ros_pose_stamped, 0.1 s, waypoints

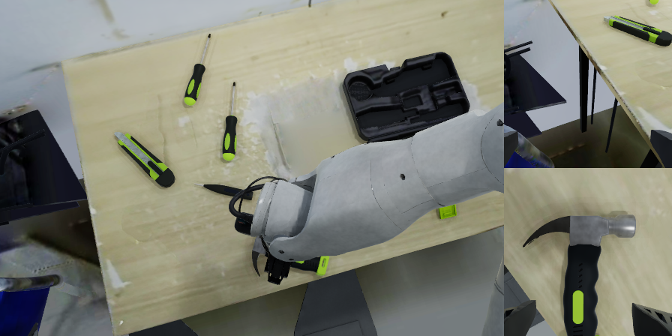R 274 -75 105, 1 0 -100, 86 -51 1, 57. L 251 397 151, 74 -33 -58, -39 -92 2, 80. Camera 162 16 962, 30 -8 -95, -25 -97 0
right_pose: {position: {x: 0.2742, y: -0.0750, z: 0.1054}, orientation: {x: 0.870, y: 0.494, z: 0.003, w: 0.002}}
right_gripper: {position: 0.0574}
left_pose: {position: {x: 0.2514, y: 0.3971, z: 0.1515}, orientation: {x: 0.873, y: -0.172, z: 0.445, w: 0.101}}
left_gripper: {position: 0.0796}

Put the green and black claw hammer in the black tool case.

right_pose: {position: {x: 0.2724, y: -0.0750, z: 0.0583}, orientation: {x: 0.869, y: 0.495, z: -0.002, w: 0.002}}
right_gripper: {position: 0.0580}
